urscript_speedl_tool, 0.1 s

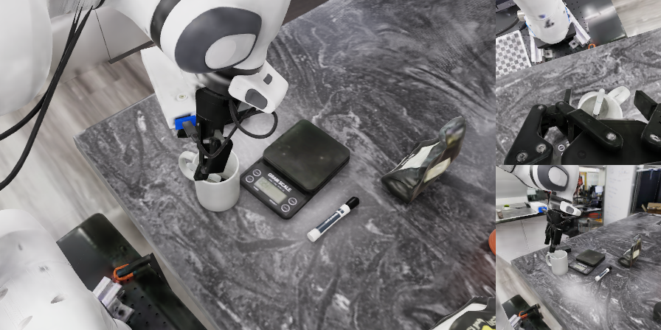R -93 637 460, -34 93 -15, -36 2 93, 87. Camera 779, 0 82 57, 100 0 0

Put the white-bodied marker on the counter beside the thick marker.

speedl(in_tool([-0.003, -0.001, 0.008, 0.04, -0.02, -0.02]), a=5)
rq_move(0)
